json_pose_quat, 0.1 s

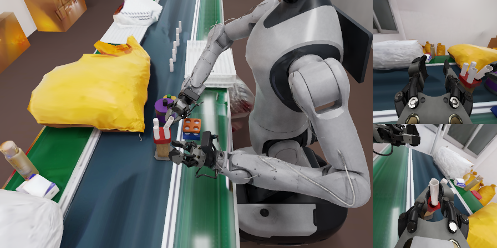R 418 62 212, 41 91 0, 83 -37 41, 20. L 399 254 269, 96 -15 25, -16 -99 -1, 38. Camera 357 755 919, 0 -69 -73, -100 1 0
{"right": {"position": [0.418, 0.062, 0.212], "rotation": [0.252, -0.499, -0.501, -0.661], "gripper": 0.020}, "left": {"position": [0.399, 0.254, 0.269], "rotation": [0.060, 0.610, -0.050, 0.789], "gripper": 0.038}}

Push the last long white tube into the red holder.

{"right": {"position": [0.419, 0.062, 0.213], "rotation": [0.253, -0.500, -0.494, -0.665], "gripper": 0.000}, "left": {"gripper": 0.039}}
